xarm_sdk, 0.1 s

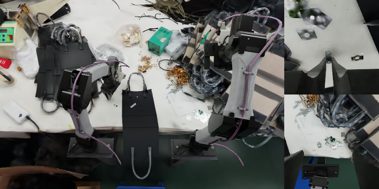R 278 -304 314, 47 -1 -88, 0 -100 1, 87. L 277 199 22, -2 0 -100, -50 -87 1, 10. Camera -163 -8 913, 46 2 -89, 2 -100 -1
right.set_servo_cartesian([277.9, -304.1, 314.2, 179.4, -28.2, 0.4])
right.set_gripper_position(850)
left.set_servo_cartesian([277.3, 198.6, 21.9, 179.5, 1.1, -29.7])
left.set_gripper_position(94)

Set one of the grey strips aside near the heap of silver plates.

right.set_servo_cartesian([278.0, -304.1, 314.3, 179.4, -28.2, 0.4])
left.set_servo_cartesian([278.5, 198.1, 19.5, 179.6, 1.6, -29.7])
left.set_gripper_position(67)
